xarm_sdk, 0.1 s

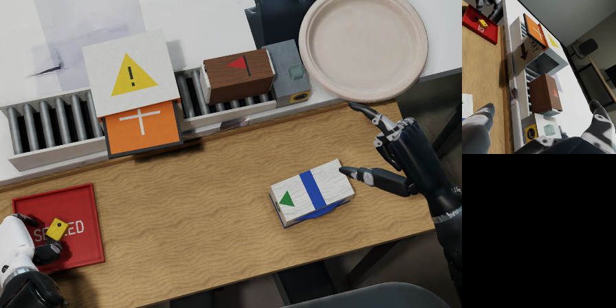R 428 -140 165, 44 87 -22, 66 -14 74, 90, tips -22 59 177, -19 165 182, -23 86 125, -40 84 125, -57 84 117. L 414 323 -19, 33 -44 -84, 78 62 -2, 39, tips 21 92 170, 22 154 175, 26 105 118, 46 107 114, 62 108 107. Camera 123 74 1121, 31 -5 -95, -17 -99 0
right.set_servo_cartesian([428.0, -140.1, 164.8, 106.3, -39.4, 142.9])
right.set_gripper_position(850)
right.move_thumb(-22.3, 59.1, 177.0)
right.move_index(-19.1, 165.1, 182.2)
right.move_middle(-22.5, 86.5, 124.8)
right.move_ring(-39.6, 83.6, 124.8)
right.move_little(-57.4, 84.0, 116.7)
left.set_servo_cartesian([414.2, 322.9, -18.6, -178.8, 33.2, 129.3])
left.set_gripper_position(353)
left.move_thumb(21.3, 92.1, 169.8)
left.move_index(22.1, 154.1, 175.1)
left.move_middle(25.9, 104.8, 118.4)
left.move_ring(46.4, 106.9, 113.9)
left.move_little(61.7, 108.2, 107.4)

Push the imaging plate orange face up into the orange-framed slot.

left.set_servo_cartesian([414.8, 324.1, -21.1, -177.6, 30.6, 132.5])
left.set_gripper_position(413)
left.move_thumb(21.3, 93.0, 169.6)
left.move_index(22.1, 153.7, 175.1)
